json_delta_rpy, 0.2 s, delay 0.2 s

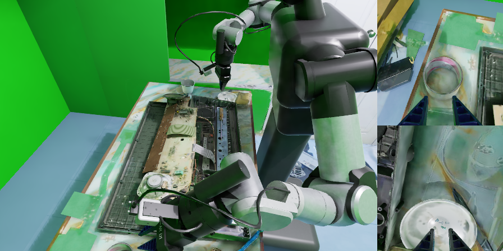R 233 -269 74, 4 2 -100, 35 -94 -1, 16. L 390 543 169, 76 20 -62, 26 -97 0, 27. Camera 253 709 702, 11 -73 -68, -99 -16 0

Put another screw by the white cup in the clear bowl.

{"right": {"position": {"x": 54.8, "y": 1.3, "z": 0.0}, "rotation": {"roll": 1.1, "pitch": -1.8, "yaw": 1.3}, "grip": 0.17}, "left": {"grip": 0.27}}
